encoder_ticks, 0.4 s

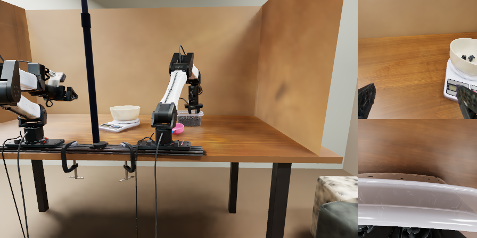R joints -13 140 119 -68 1 -20, 463 -366 33, 1 -2 -100, 11 -99 2, 21. L joints 19 23 12 -7 29 8, 255 255 185, 95 -17 -27, -18 -98 0, 95. Camera -767 -351 290, 98 6 -20, 6 -100 0
1895,3640,3400,1272,2062,1821,21,2267,2309,2184,1966,2374,2143,95

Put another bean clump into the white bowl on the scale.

1895,3640,3401,1271,2062,1821,27,2267,2309,2184,1966,2374,2143,96
